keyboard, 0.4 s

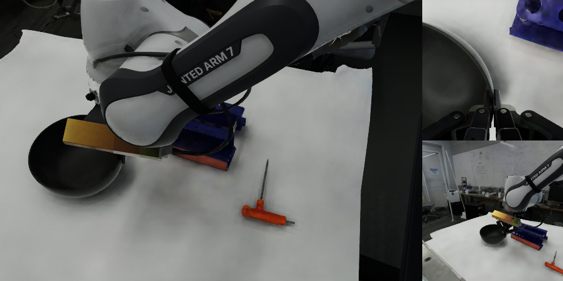R -164 564 416, -16 99 1, 99 16 -6, 5. Camera 622, 0 78 63, 100 0 0

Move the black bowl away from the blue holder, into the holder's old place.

> r30 x4
